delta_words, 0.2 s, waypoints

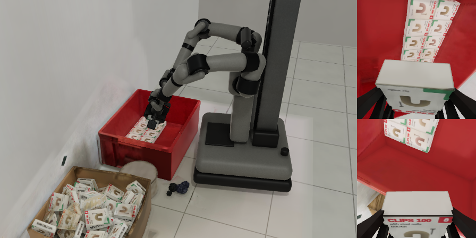R -127 1077 1608, -45 86 -24, 89 42 -14, 62. L -132 1072 1559, -25 88 39, -94 -33 13, 63. Camera 1354, 0 56 83, 100 0 0

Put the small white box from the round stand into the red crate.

R left 1 up 2 near 3 tipleft 1 close 18 L left 1 up 1 away 1 tipaway 0 close 16
